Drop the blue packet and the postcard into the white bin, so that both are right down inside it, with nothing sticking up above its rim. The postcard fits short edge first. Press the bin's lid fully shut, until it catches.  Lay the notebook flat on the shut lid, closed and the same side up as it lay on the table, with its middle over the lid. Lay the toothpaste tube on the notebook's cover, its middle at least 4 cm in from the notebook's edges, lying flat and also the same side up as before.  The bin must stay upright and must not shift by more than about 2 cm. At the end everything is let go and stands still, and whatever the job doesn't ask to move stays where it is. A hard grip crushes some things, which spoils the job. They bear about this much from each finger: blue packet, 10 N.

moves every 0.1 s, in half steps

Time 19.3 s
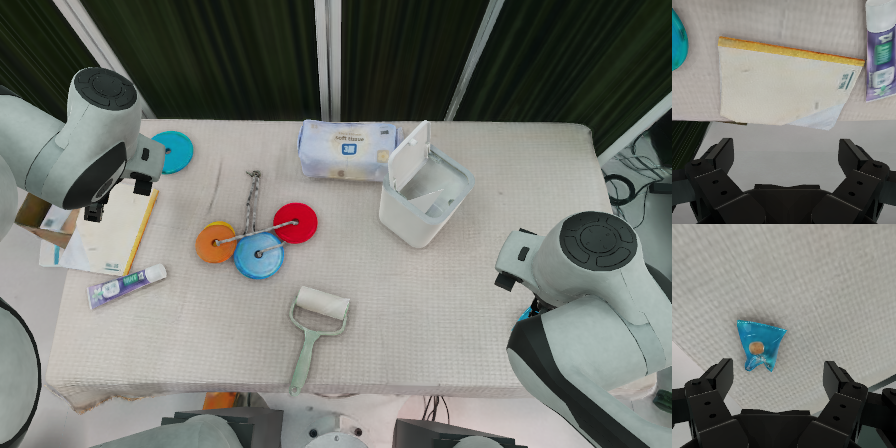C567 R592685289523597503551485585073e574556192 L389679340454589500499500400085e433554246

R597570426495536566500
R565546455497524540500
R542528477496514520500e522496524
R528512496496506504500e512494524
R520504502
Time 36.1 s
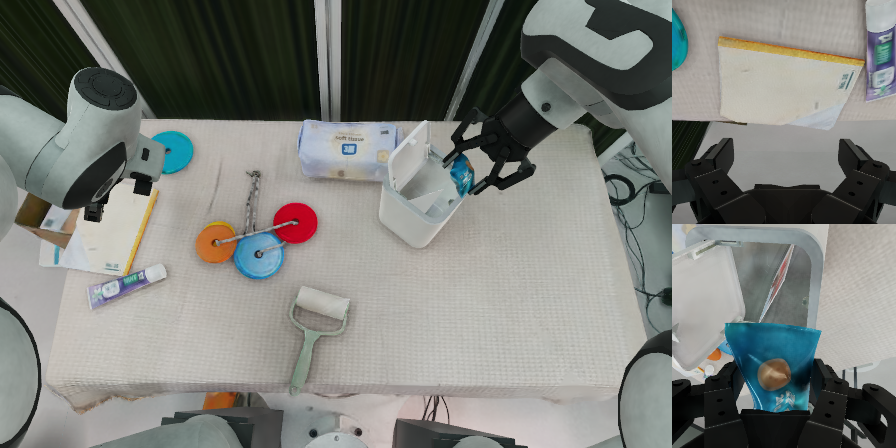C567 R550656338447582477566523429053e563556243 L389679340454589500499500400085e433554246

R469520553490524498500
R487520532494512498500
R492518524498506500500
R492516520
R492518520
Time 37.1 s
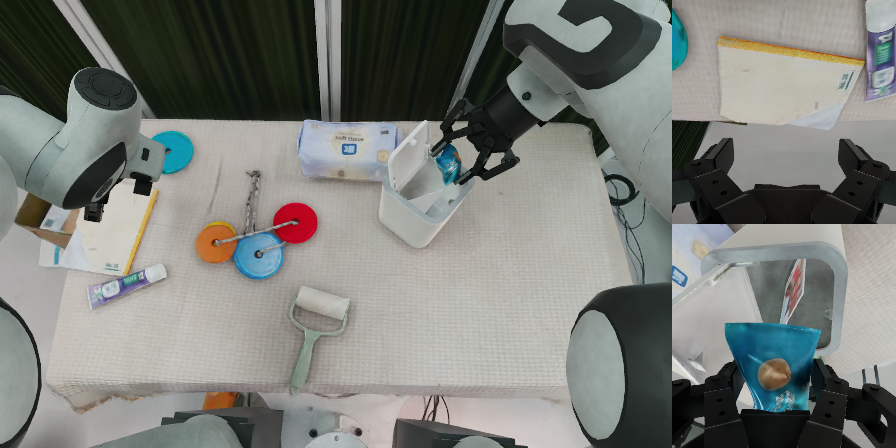C567 R547659343446581478560520423053e559559249 L389679340454589500499500400085e433554246

R500496498
R500496498
R500498496
R500498496
R500498496
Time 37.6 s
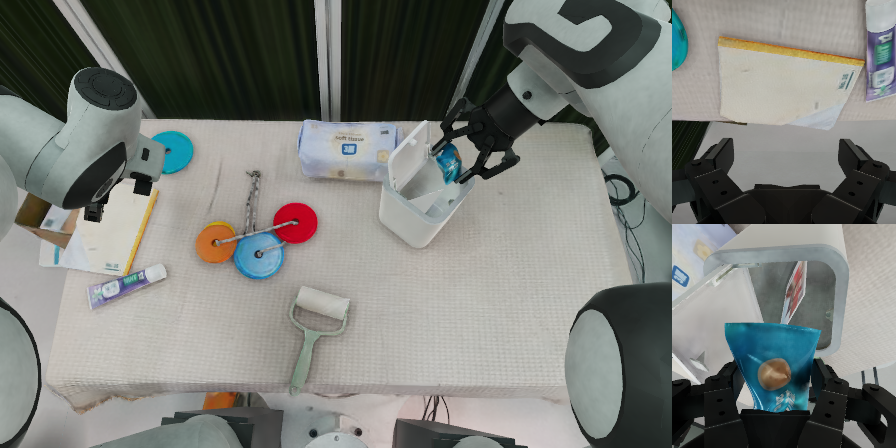C567 R547659344446581478561520423053e559559249 L389679340454589500499500400085e433554246

R500498496
R498498496
R498498496
R498498496
R500498496
R500500496
R500502494
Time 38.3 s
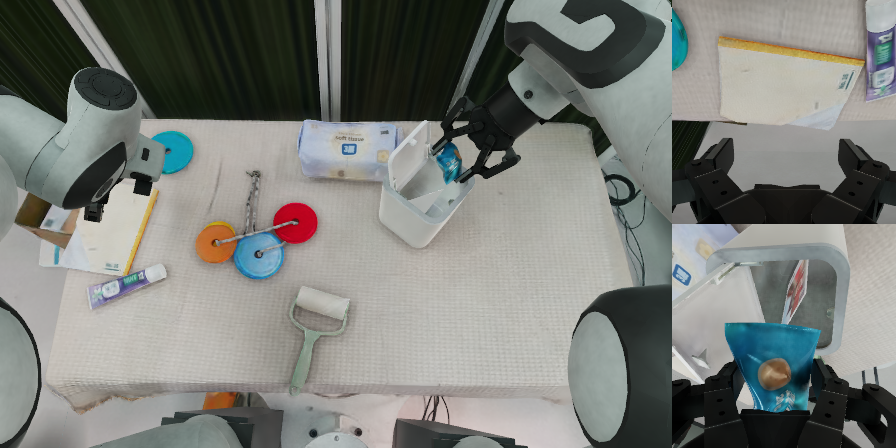C567 R547659343445581479561521424053e559558249 L389679340454589500499500400085e433554246

R500502496
R500502496
hold
hold
hold
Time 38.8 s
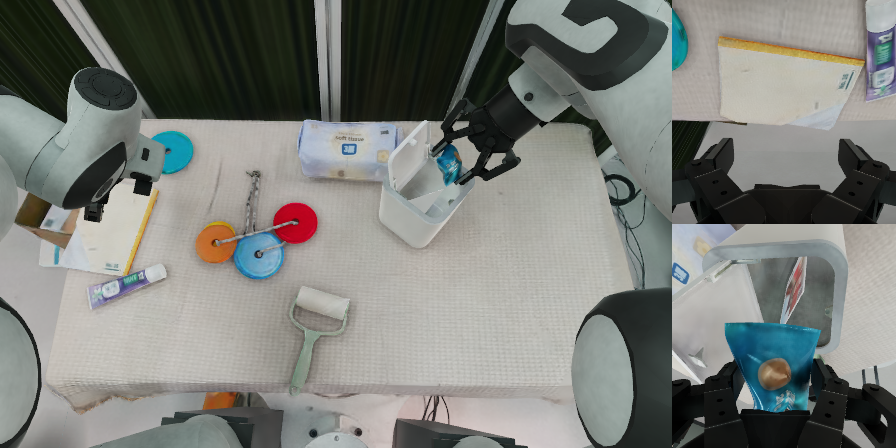C567 R547659343445581479561521423053e559559249 L389679340454589500499500400085e433554246

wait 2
R502508502490494508500
R502516504480486518500
R504524508470480528500
R512534520465474535500
R516544530463472535500
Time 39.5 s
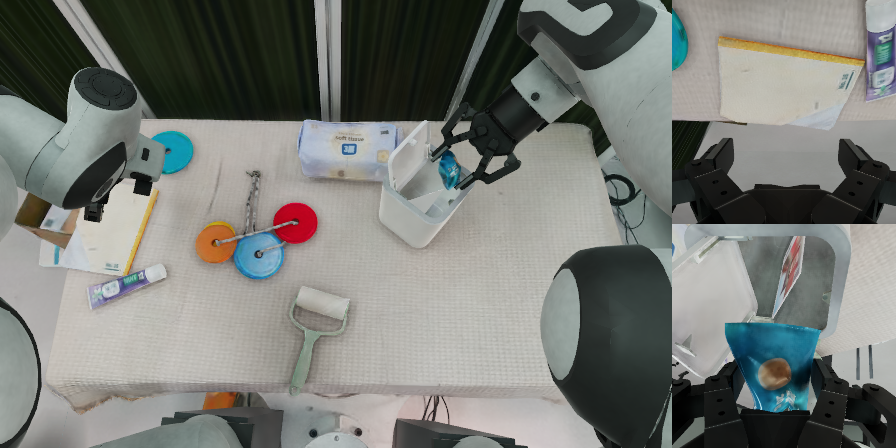C567 R547659340438572468563521425053e558562256 L389679340454589500499500400085e433554246

R517550536461470537500
R511558536468474529500
R509564534476480520500
R504562528486486512500
R500552522490490508500
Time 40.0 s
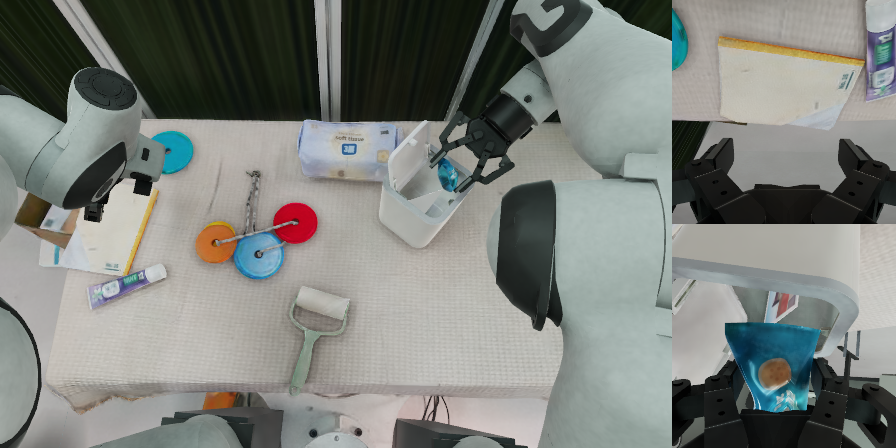C567 R548668343433555451568519429053e558577276 L389679340454589500499500400085e433554246

R500532518494492506500
R502514514496494506500
R504504512496496506500
R504500510496496506500
R504500510496498506500
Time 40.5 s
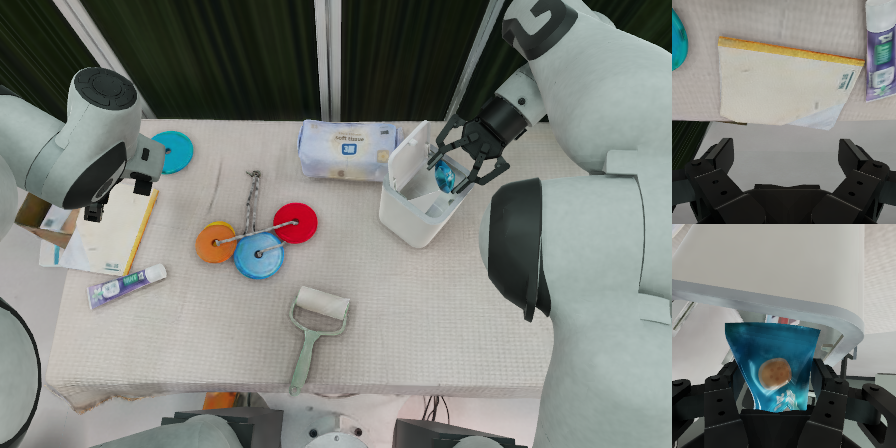C567 R548672344434554449569519431053e557581279 L389679340454589500499500400085e433554246

R504502508496498506500
R502506508496498504514
R502506508496498502514
R500506506498498500512
R498502504
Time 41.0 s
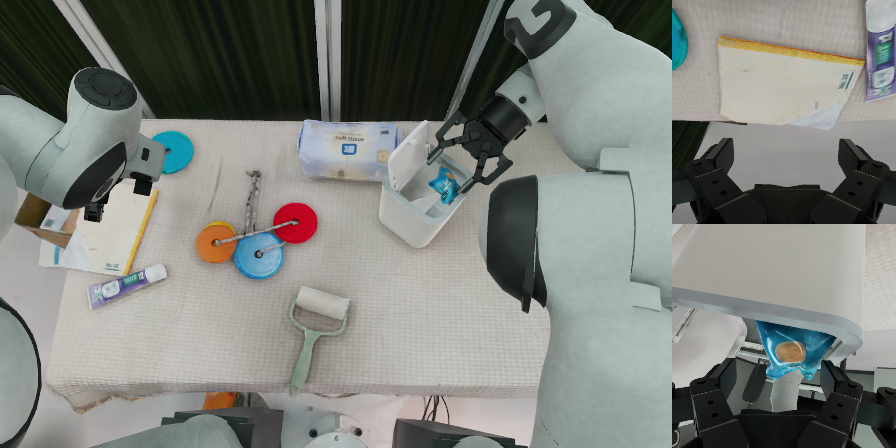C567 R549672345433552447569519431067e558583281 L389679340454589500499500400085e433554246

hold
R498496500
R500496498
R500498496
R500498496
R500498496
R500498496
R500498496
R500498496
R500498496
R500498496
R500498496
R500498496
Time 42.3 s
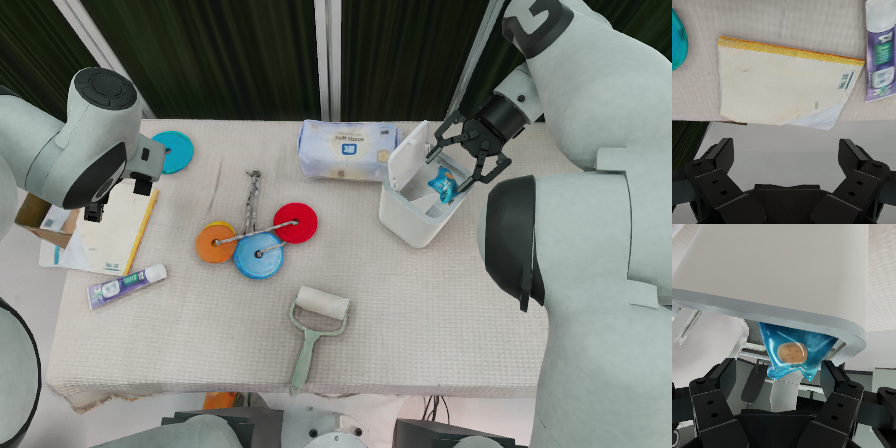C567 R548672345433552447570519431067e558584281 L389679340454589500499500400085e433554246

R500498496
hold
hold
hold
hold
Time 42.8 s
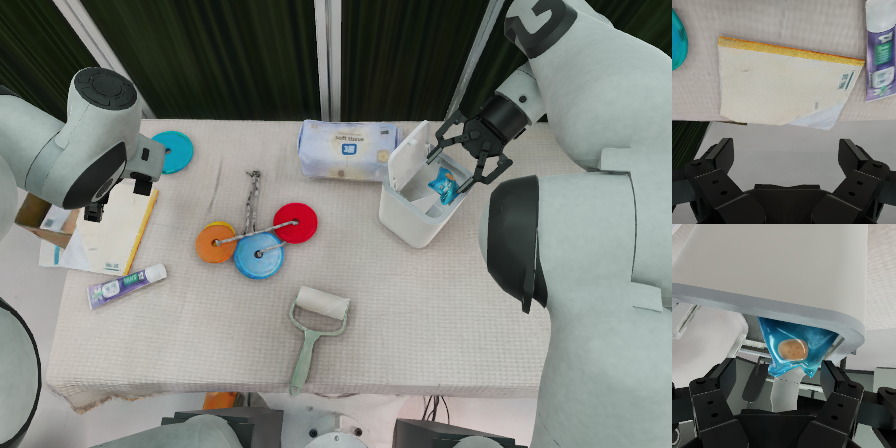C567 R548671345433552447569520431067e558583281 L389679340454589500499500400085e433554246

R500504502
R500504502
R500504502
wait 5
R510480500
R520458500502500498500
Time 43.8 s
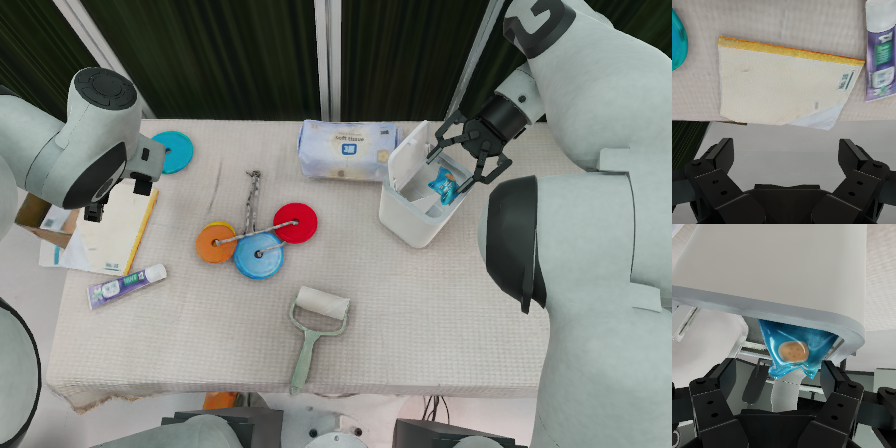C567 R549672345433553447570519431067e558582279 L389679340454589500499500400085e433554246

R522448504522504482483
R522442508539508467483
R512448506557512453470
R498452498565514449480
R490458486569516449468
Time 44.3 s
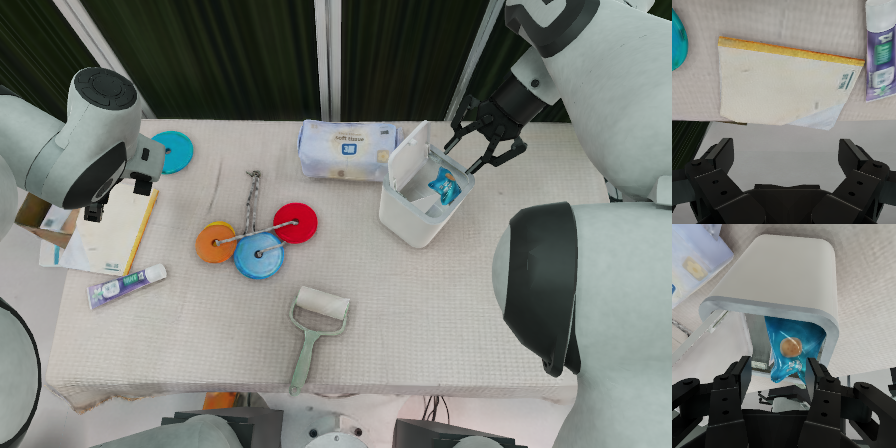C567 R555666351450582470571519433039e556568264 L389679340454589500499500400085e433554246

R486466478569516449474
R488472474569516451466
R488476474567514453475
R480500476552510471485
R474522482534506487494
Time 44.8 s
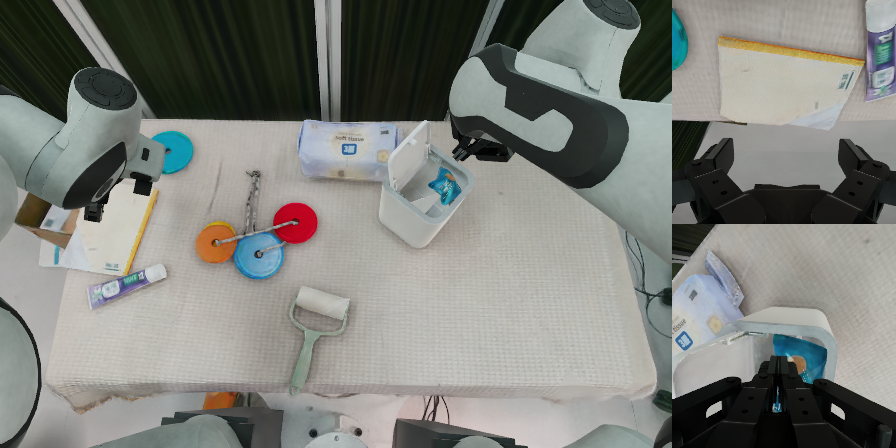C567 R555663352480598508573520435001e564554237 L389679340454589500499500400085e433554246

R484524486518502498500
R498518496508502498500
R504504502
R504494506
R504492506
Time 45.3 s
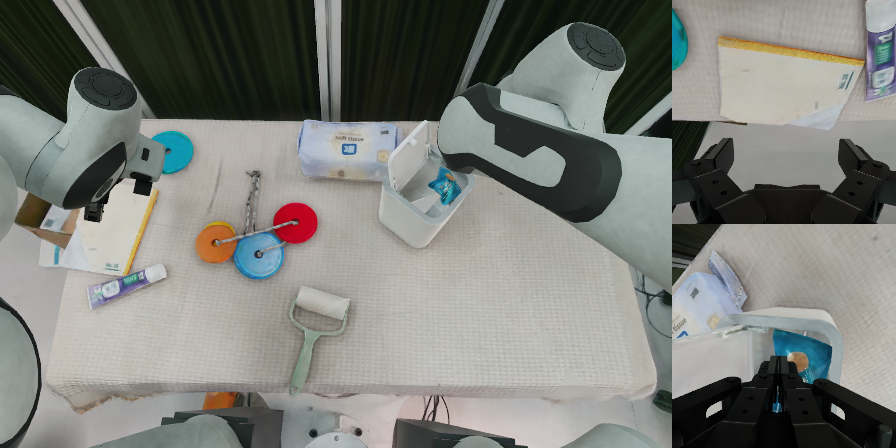C567 R552667350481597516573525436001e566553234 L389679340454589500499500400085e433554246

R504492506
R502492504
R502494504
R502494504
R504496504
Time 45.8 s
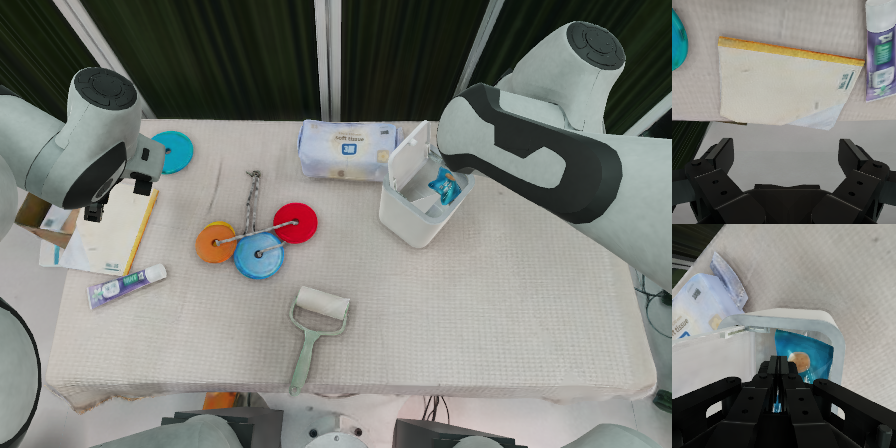C567 R552666350481597516573525436001e566553234 L389679340454589500499500400085e433554246

R504496502
R504498502
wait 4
R500508500
R500514500
R500516500
R502522500
